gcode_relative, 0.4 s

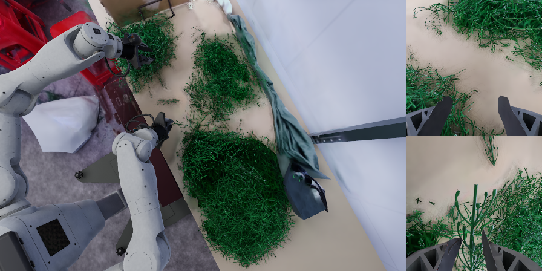R 507 164 166, 50 19 -85, 59 64 49, 23. L 584 459 185, 61 -11 -79, -16 -99 0, 44. Camera 565 -10 1029, 4 7 -100, 86 -51 0

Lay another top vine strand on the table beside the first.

T1 G91 G1 X-3.0 Y38.1 Z-45.9 A1.2 B-1.3 C5.2 S0.0
T2 G91 G1 X0.0 Y0.0 Z0.0 A0.0 B0.0 C0.0 S44.4
